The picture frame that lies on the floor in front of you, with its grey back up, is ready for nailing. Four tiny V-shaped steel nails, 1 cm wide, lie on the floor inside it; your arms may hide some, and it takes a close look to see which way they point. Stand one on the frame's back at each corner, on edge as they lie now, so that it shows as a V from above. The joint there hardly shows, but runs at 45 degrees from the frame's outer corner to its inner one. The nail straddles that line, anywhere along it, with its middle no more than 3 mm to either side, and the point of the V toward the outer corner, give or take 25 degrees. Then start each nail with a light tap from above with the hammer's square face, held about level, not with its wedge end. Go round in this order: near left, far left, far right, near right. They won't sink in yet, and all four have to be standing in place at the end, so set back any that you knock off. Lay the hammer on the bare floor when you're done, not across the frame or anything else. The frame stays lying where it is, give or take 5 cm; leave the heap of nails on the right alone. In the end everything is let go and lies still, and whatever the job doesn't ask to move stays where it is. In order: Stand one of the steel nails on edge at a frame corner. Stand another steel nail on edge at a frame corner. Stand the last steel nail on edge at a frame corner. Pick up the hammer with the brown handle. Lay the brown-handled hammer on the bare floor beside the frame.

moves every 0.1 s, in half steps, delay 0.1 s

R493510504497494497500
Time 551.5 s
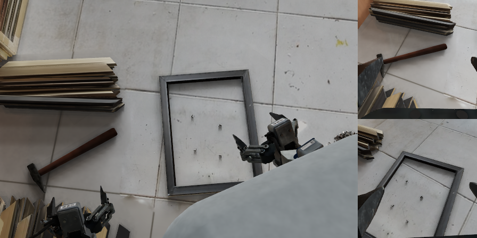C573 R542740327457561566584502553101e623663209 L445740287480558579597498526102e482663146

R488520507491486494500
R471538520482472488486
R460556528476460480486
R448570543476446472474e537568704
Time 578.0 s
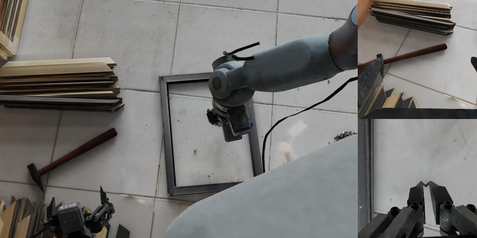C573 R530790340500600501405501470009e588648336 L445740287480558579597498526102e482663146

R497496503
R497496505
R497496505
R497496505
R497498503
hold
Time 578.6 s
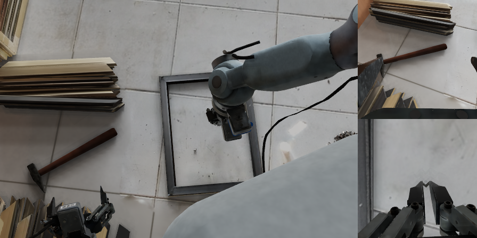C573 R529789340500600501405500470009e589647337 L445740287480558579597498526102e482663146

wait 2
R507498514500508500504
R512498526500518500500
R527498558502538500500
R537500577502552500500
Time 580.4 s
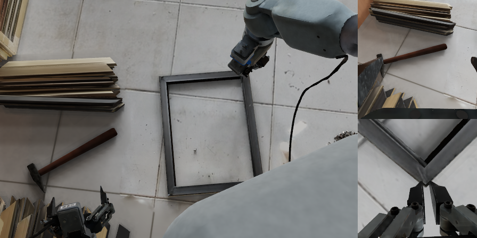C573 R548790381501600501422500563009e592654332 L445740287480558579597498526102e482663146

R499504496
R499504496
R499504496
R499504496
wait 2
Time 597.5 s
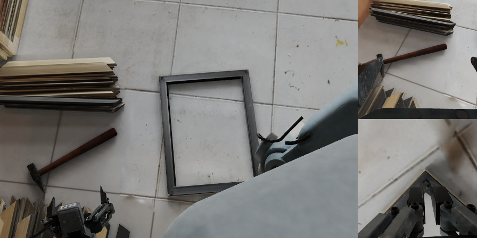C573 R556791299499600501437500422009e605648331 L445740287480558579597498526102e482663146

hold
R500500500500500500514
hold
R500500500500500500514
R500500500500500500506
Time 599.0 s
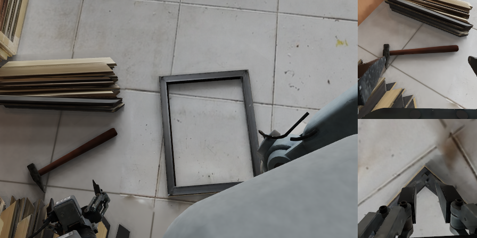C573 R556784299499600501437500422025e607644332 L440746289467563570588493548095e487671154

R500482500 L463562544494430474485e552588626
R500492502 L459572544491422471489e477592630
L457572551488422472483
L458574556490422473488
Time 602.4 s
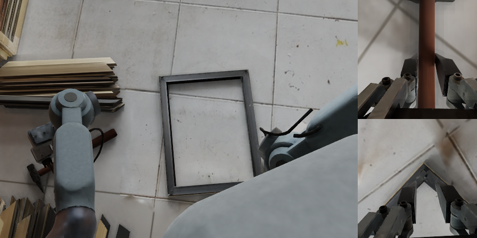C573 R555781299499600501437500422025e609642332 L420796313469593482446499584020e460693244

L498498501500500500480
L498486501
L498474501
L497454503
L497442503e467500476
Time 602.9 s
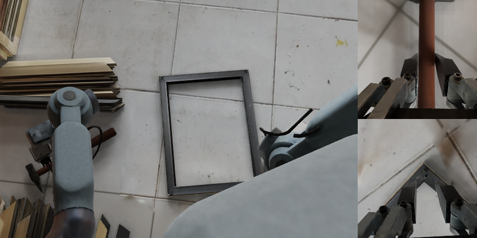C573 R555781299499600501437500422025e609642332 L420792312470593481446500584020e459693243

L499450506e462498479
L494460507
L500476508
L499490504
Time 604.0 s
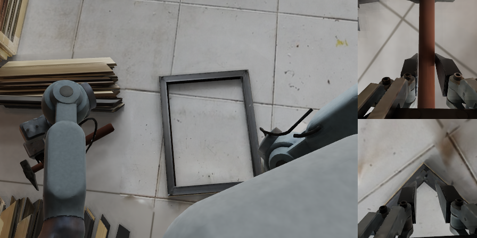C573 R555781299499600501437500422025e609642332 L420783313469593482447499585020e453693239

L512484501500520500490e475500475
L524480502502534500490e468500461
L530474503502546500490
L548470505500560498490
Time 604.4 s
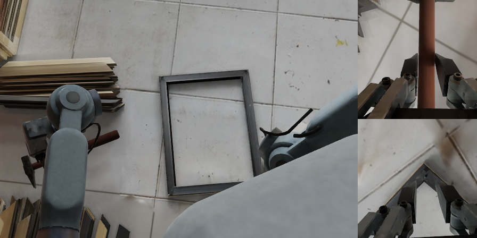C573 R555781299499600501437500422025e609642332 L423780312466593487463499593020e449693234

L556464507500570498490
L562462507502576499490
L567460506502580499490
R500494500 L567460504502584499490
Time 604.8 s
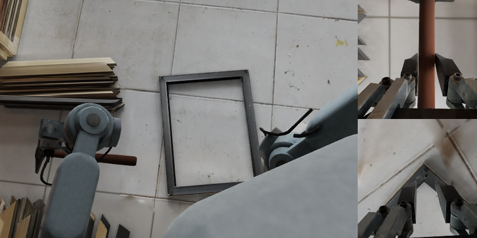C573 R555781299499600501437500422025e609641332 L433773313465594505513500599020e443692222

R500488500 L567460504502584499490
R498476501 L567462504500582500490
R494466501 L571462505500582500490
R485458503502498500500 L568464506498582501490
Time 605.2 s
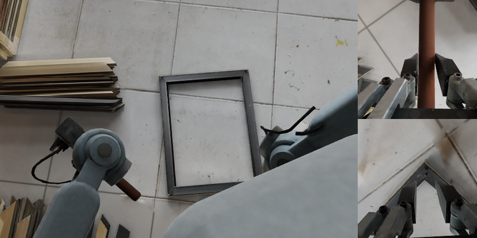C573 R556778299499600501437500422025e610640332 L446766313475594523568500574020e431686214

R478454505500496500500 L565466505494582507490
R470458507500494502500 L562472507494582517490
R466464514501494502500 L562476507494582523490e448456555
R462472513500492500505 L567484504498582526490e426428593
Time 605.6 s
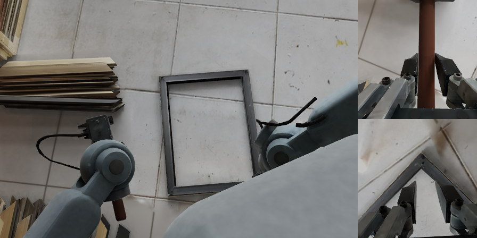C573 R552769300499600501439500421025e610636334 L458761313484594531597510522020e421679217

R453476515500492502505 L560486506503584532490
R448474518499492506505e488494507 L559492504507586532490
R450474519496492507500 L561496502509584531490e468412624
R444472517491492510500 L560498500513584530490e484422609
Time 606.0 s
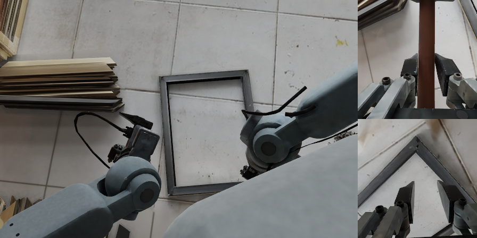C573 R544764303498600500444498417030e607633335 L471759314486589543588531465020e409664237

R443472521488492514500 L561496502518584527490
R444472526488492518505 L560500498521582524490
R448472527486494517505 L561502496524582520490
R450472527485494519506 L560500498527582517490e518432589
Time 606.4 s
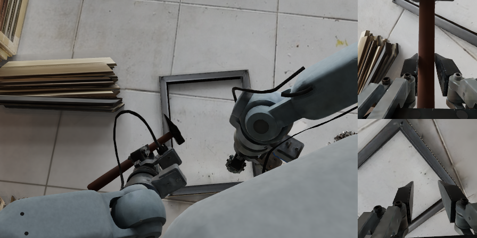C573 R533758306488599489450484415033e608629336 L484758316503580561547553429020e408651255

R448474529485494521500 L556502499530580513490e527434591
R455476524485496521500e496468507 L547502501531576509490
R457478525485498521500e489468510 L541506502532570506490
R465482525487496520500 L532506506531560501490
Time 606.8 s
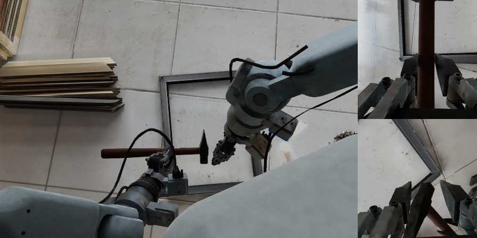C573 R522752309473593476457466416037e609624337 L498757315536566566501571429020e412640269

R470486522488498518500 L527504508530550497490
R468484521490500516500 L525500506524536495490
R463484524494500517500e486486509 L532500495518528494490
R464484520497500514500e481484510 L534500488508518494490e508516500
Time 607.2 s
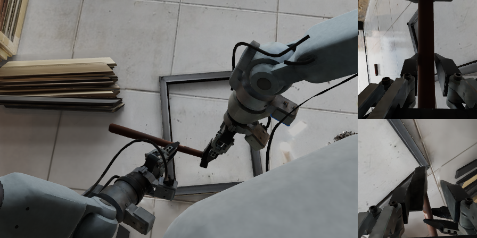C573 R520751310466587465463454420038e608622337 L500758318555553565481583448021e416639275

R464482522499500512500 L535498484502512492490e503514497
R462482522502502511500 L533494483499508494490
R462482522504502509500 L531496481498506493490
R462482520504502509500 L533496481498506493490
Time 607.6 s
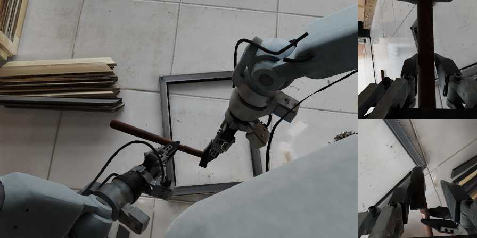C573 R520751310465586462464450421038e607621338 L501758319558550564479585452020e417640274

R464482520504502509500 L533494481498506493490
R464482520504502509500 L533494481497506495490
R464482520504502509500 L533494481497506495490
R464482520504502509500 L533494481498506493490
R464482520504502509500 L533494481498506493490
R464482520504502509500 L533494481497506495490
R464482520504502509500 L533494481497506495490
R464482520504502509500 L533494481498506493490
R464482520504502509500 L533494481498506493490
R464482520504502509500 L533494481497506495490
R500500500500500500500 L500500500500500500490
hold
R495498503 L504500499
R496498501 L504498501
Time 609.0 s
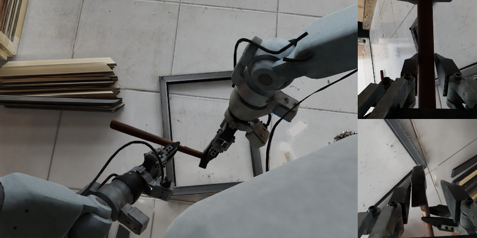C573 R520751310464586463464451421039e607621338 L501758318559550563479585452020e416640274

L503496503
L503496503
L503498503
L503498503
L501498502
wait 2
R501504506500500500505
R503508511500500500505
R497510514501498502500
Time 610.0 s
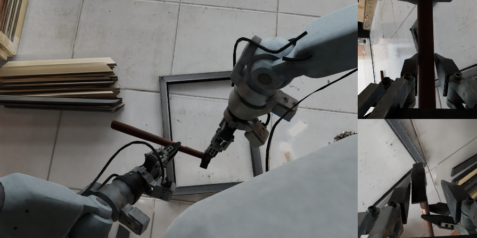C573 R519751311464585463464450421041e606621339 L501758318559550563480585452020e417640274

R487512511501496504500e475496510
R471512508501492506500e461500515
R464514512504490507500
R461522509504492507500
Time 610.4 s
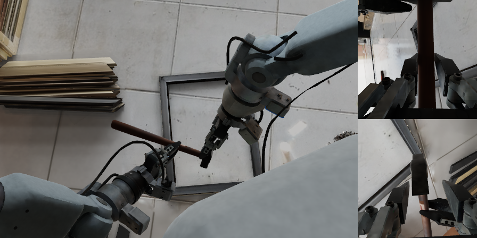C573 R514752313462584462470449419043e601622340 L501758318559550563480585452020e417640274

R463528499502494507500
R475534492
R486534490
R494528490
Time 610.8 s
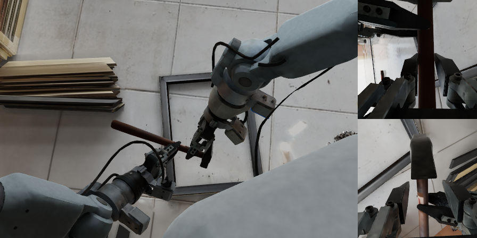C573 R507757313459583462475450417043e595626342 L501758318559550563480585452020e417640274

R495520495
R499512498500500500460
R502508500500500500460
R504504501500500500469
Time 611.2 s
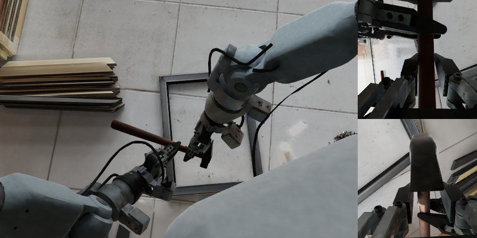C573 R506760312459583462475450417023e592628342 L501758318559550563480585452020e417640274

R503502497498500500486
R503502497498500500486
R503502497500500500486
R501502496
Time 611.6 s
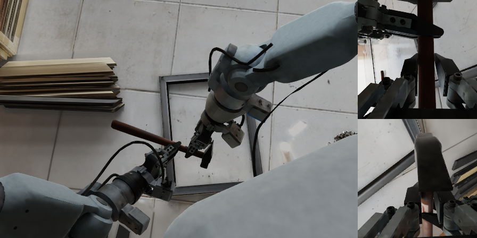C573 R506760312459583462475450417015e592628342 L501758318559550563480585452020e417640274

R501500496
hold
hold
L500500502500500500514
L500500502500500500514
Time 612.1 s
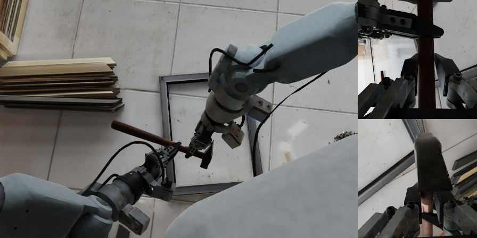C573 R506761312459583462475450417015e592629342 L501758318559550563480585452021e417640274

L500500500500500500513
R501500504 L500500500500500500505
R501500504
R501500504
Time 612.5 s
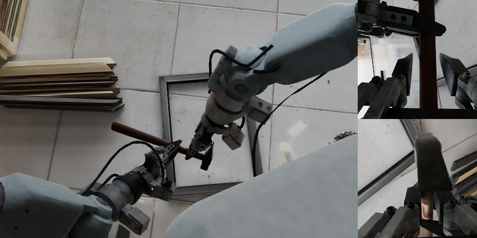C573 R506760311459583462475450417015e593629342 L501758318559550563480585452033e417640274

hold
L499498498500500500512
L497496495500500500512
L478482478500500500508
L462470460
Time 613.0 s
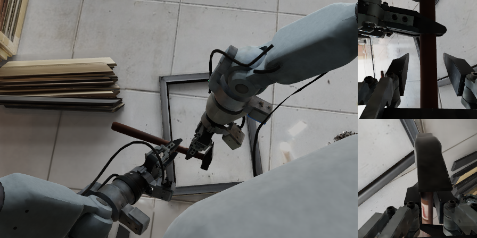C573 R506761311459583462475450417015e593629342 L501758318559550563480585452043e416640274

L441456436
L432442422
R496506499502506499490 L417434408
R491510496507514498490 L415428401e433418420
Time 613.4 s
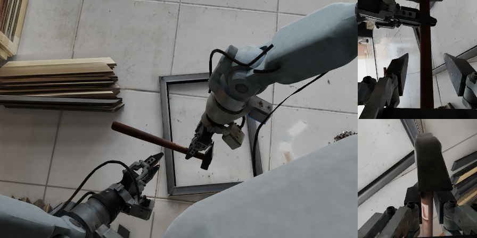C573 R506761312460584463474451417015e593629341 L488747305559549564480586452044e406629266

R477522484516532494490 L415426401e437414411
R469532474521548489490 L416428406
R465534459520552486490 L427436421
R463534458520552484490 L435446429e471430417
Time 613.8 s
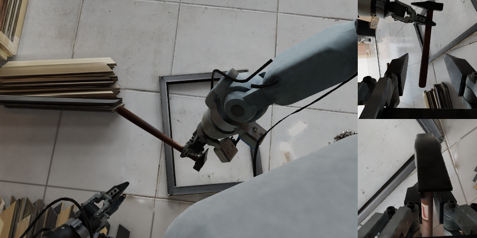C573 R503767313459590488448466421015e593636340 L471733286560550563480585452044e396613250

R460534460519552482490 L456462452e477450423
R462536460517554479490 L468476470
R463538466516552477490e410602456 L489486487
R464538471512552474490e404598444 L498496493e492494463
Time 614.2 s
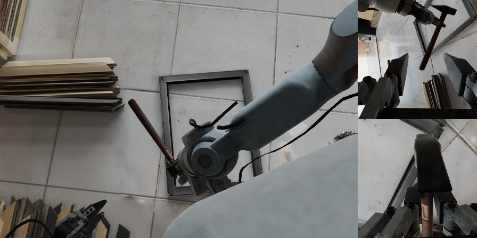C573 R496774307474595516418487445015e580652335 L463726277559550563479585452044e392604238

R474528481508538483490 Le490498454
R480518489504524491490 L499496504
R498512500501512494490 L501496504
R497504497 Le499500487
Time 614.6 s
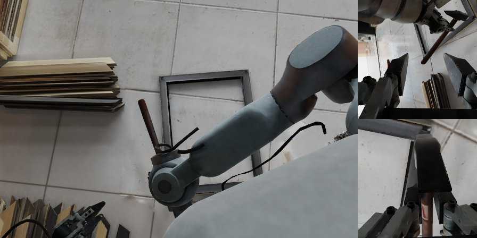C573 R492779304490596526406500465015e567664328 L463726277559550563480585452044e391603233

R499500496 Le497500485
R499500494
R499500494
R499500494
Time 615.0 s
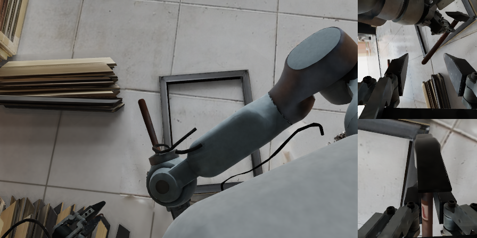C573 R491779305490596526406500466015e566665327 L463726277559550563480585452044e391603232

R499500496
hold
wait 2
R503514497
R505530495
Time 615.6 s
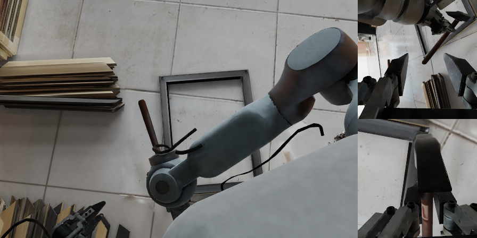C573 R491780304490596525406500466014e566665327 L463726277559550563480585452044e390603232

R504542499
R503546503
R503510505e509516488
R503472503e518502500
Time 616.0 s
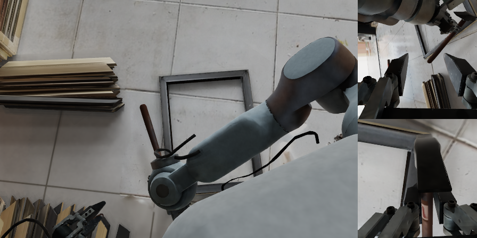C573 R492786303490596525406499466015e566668325 L463726277559550563480585452044e390603232

R501464502
R495472505
R496482532502502500490
R498486553502504500490
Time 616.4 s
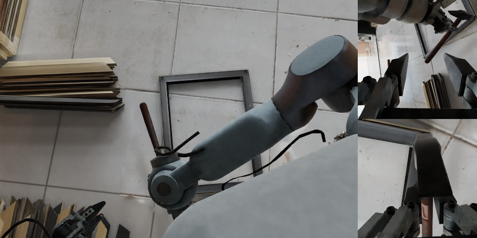C573 R492781304490596525406499466015e569667325 L463726277559550563480585452044e390603232

R493492587502508500490
R492496609502512500490e518488511
R495498624502514499490e517490508
R497498625502514499490
